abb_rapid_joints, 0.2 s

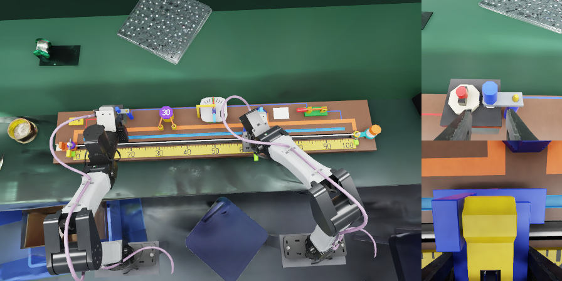R joints 28 109 71 -38 8 28, 359 -143 56, 28 -1 -96, -2 -100 1, 50. L joints 4 93 41 23 4 2, 443 327 135, 88 -1 -48, -1 -100 0, 25. Camera 81 24 1084, 27 -1 -96, -5 -100 0
T_ROB_R: MoveAbsJ [28.0,109.3,71.2,-38.0,8.0,28.1], vmax, fine, tool0;
T_ROB_R: g_MoveTo 49.9;
T_ROB_L: MoveAbsJ [3.5,92.7,40.7,23.3,3.6,1.8], vmax, fine, tool0;
T_ROB_L: g_MoveTo 25.0;

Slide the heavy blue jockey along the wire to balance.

T_ROB_R: MoveAbsJ [25.2,106.4,68.3,-36.8,7.7,23.8], vmax, fine, tool0;
T_ROB_R: g_MoveTo 7.6;
T_ROB_L: g_MoveTo 24.8;
